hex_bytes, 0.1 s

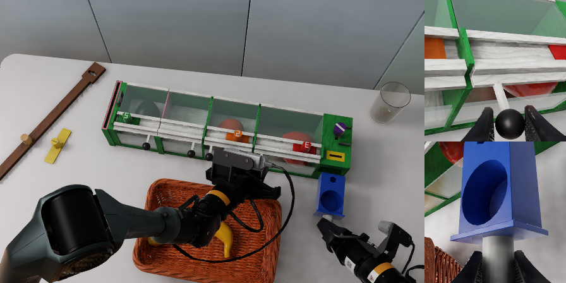R 236 874 204, -42 53 73, 68 72 -14, 20. L 99 846 323, 58 50 65, 81 -42 -41, 18. Camera 939, 0 91 41, 100 0 0

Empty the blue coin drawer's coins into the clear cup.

800800800800800800EF7800800800800800800E30
